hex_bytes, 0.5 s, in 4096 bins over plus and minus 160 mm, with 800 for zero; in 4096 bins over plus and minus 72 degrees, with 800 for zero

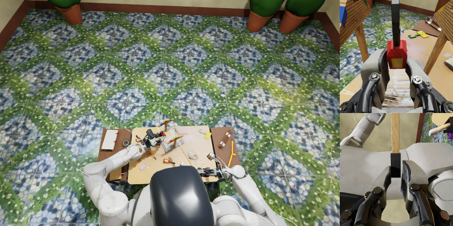R 198 1126 168, -100 1 2, 1 100 0, 14. L -18 1188 433, 85 -1 52, 52 -10 -85, 23. Camera 1324, 2 89 46, 100 -2 0

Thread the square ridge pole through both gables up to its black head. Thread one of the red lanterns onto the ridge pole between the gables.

7FE7FE8058007FB7FCFFF7C5912B197C17EF874F60
